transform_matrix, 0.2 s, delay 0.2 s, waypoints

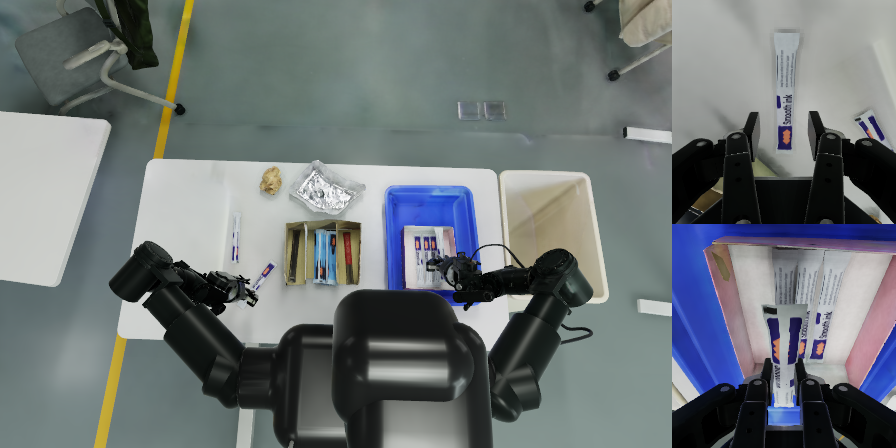R 326 -250 106, 44 3 -90, -6 100 0, 20. L 213 327 88, 15 -9 -99, 53 85 0, 42. Camera 34 57 1351, 30 1 -95, 4 -100 0
right matrix: -0.895 -0.060 0.442 0.326 -0.054 0.998 0.027 -0.250 -0.443 0.000 -0.897 0.106; gripper: 0.020
left matrix: -0.833 0.534 0.145 0.213 0.526 0.846 -0.091 0.327 -0.171 0.001 -0.985 0.088; gripper: 0.042

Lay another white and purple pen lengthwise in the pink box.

right matrix: -0.893 -0.056 0.446 0.331 -0.049 0.998 0.027 -0.250 -0.447 0.002 -0.894 0.096; gripper: 0.000
left matrix: -0.836 0.531 0.143 0.213 0.523 0.848 -0.089 0.327 -0.168 0.000 -0.986 0.078
